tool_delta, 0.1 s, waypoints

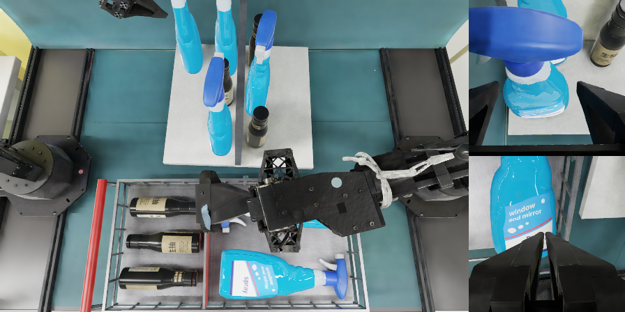R 88 492 64, 21 96 16, -5 -16 99, 0. L -143 420 445, 76 65 -1, -4 3 -100, 63. Camera 688, 0 96 28, 100 0 0

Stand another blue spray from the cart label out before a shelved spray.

R509495502500500500540 L500500500500499500501
